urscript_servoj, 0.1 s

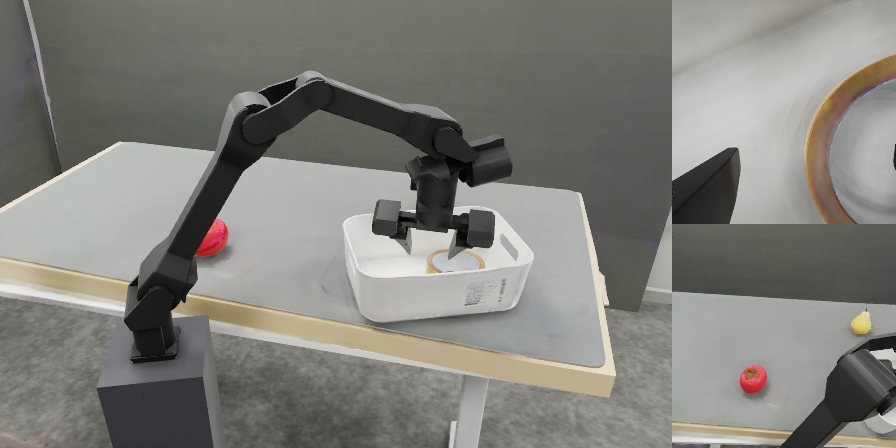R joints -84 123 101 -59 -19 -61, 440 103 62, 11 34 -93, 93 -35 -2, 62. Camera 167 -671 545, 13 87 -47, 99 -15 0
servoj([-1.4645, 2.1488, 1.7574, -1.0284, -0.3327, -1.0732])
rq_move(72)

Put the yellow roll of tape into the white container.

servoj([-1.4677, 2.0666, 1.8188, -1.1456, -0.3361, -1.0760])
rq_move(1)
